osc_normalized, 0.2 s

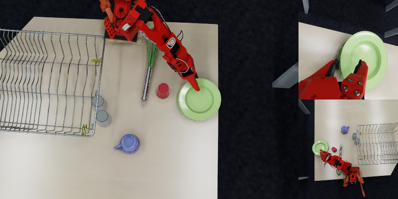R 127 245 44, 25 53 -81, 90 18 40, 32. Camera 468 140 1262, -22 -2 -98, -13 99 1

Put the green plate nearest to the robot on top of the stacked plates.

[-0.003, 0.004, 0.040, 0.008, -0.006, 0.003, 0.39]
